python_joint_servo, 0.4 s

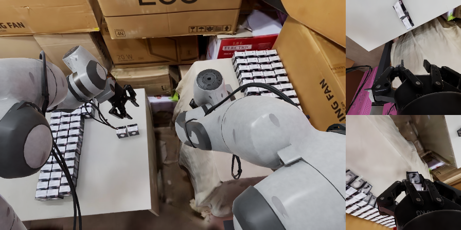R joints -96 -14 116 -147 8 159 50, 462 -189 290, 15 -12 -98, 57 82 -2, 32. L joints -6 28 -5 -117 -35 130 134, 521 108 256, -23 -45 -87, 89 -46 1, 59. Camera 71 -22 1136, 43 -4 -90, -8 -100 0
right.servo_j([-1.682, -0.241, 2.032, -2.573, 0.137, 2.767, 0.872])
right.gripper.move(0.032)
left.servo_j([-0.109, 0.489, -0.086, -2.039, -0.613, 2.270, 2.347])
left.gripper.move(0.059)

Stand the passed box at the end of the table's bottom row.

right.servo_j([-1.695, -0.164, 2.184, -2.614, 0.106, 2.855, 0.474])
right.gripper.move(0.000)
left.servo_j([-0.192, 0.475, -0.130, -1.876, -0.452, 2.047, 2.327])
left.gripper.move(0.060)
